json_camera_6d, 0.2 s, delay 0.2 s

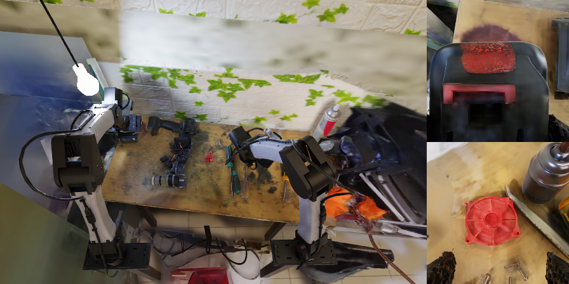R 222 39 1039, 57 -3 82, 67 61 -43, 67. L -344 -61 1048, -2 12 99, 100 -1 2, 80. Camera 938, 1 -53 -84
{"right": {"position": [0.222, 0.039, 1.039], "rotation": [0.486, -0.795, -0.364, 0.667, 0.606, -0.434], "gripper": 0.067}, "left": {"position": [-0.344, -0.061, 1.048], "rotation": [-0.016, -0.992, 0.123, 1.000, -0.014, 0.019], "gripper": 0.080}}

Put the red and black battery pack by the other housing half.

{"right": {"position": [0.241, 0.030, 1.077], "rotation": [0.497, -0.790, -0.360, 0.687, 0.611, -0.393], "gripper": 0.068}, "left": {"position": [-0.345, -0.025, 1.094], "rotation": [-0.020, -0.987, 0.157, 0.999, -0.016, 0.028], "gripper": 0.065}}
